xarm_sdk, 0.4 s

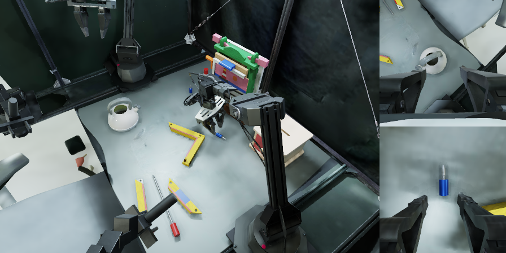R 125 -51 34, 8 -23 -97, -95 -30 0, 38. L -149 301 362, -33 -34 -88, -71 71 -1, 48. Camera -311 -529 794, 35 55 -76, 84 -55 -1
right.set_servo_cartesian([125.3, -51.2, 34.1, -179.7, -14.3, -72.6])
right.set_gripper_position(520)
left.set_servo_cartesian([-149.4, 301.5, 361.9, -179.6, -28.4, -135.3])
left.set_gripper_position(656)

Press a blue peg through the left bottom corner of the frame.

right.set_servo_cartesian([123.9, -58.3, 17.6, -180.2, -14.6, -71.5])
right.set_gripper_position(512)
left.set_servo_cartesian([-149.1, 301.5, 362.0, -179.5, -28.3, -135.2])
left.set_gripper_position(655)
